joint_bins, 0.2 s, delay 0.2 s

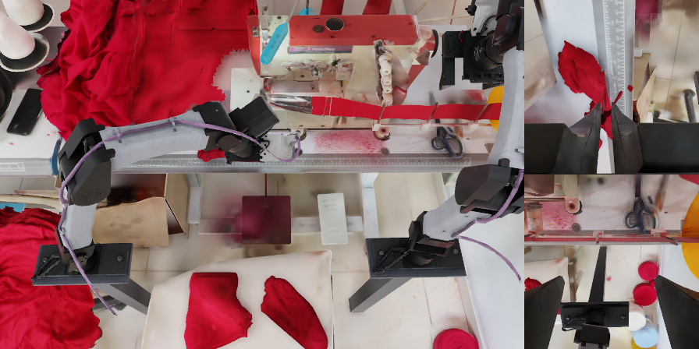R joints -12 86 110 -86 -4 -10, 280 -452 299, 47 -2 -88, -1 -100 2, 87. L joints -64 116 96 -48 -8 35, 240 15 93, 29 -28 -91, -94 8 -33, 9. Camera -265 -28 1018, 43 0 -90, -2 -100 -1

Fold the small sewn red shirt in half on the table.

128 128 128 128 128 128 255 117 121 116 133 119 119 0
